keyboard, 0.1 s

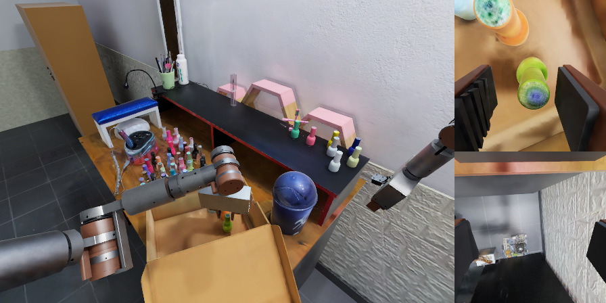R 457 509 432, 1 96 27, 78 -17 60, 72. L -6 593 440, 2 99 17, 98 1 -18, 37. Base. Head 0 37. Camera 676, 0 61 80, 100 0 0

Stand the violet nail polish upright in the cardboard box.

L> a2 r21
